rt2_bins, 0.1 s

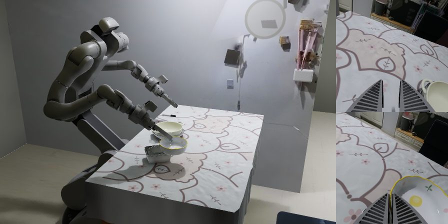R 438 -164 124, 69 35 -64, 59 -78 20, 5. L 308 311 126, 80 -8 -59, 13 -94 32, 33. Camera 979 -1667 842, -32 88 -34, 94 34 0

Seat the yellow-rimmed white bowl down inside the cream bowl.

0 117 148 131 129 129 139 255 128 128 128 128 128 128 183
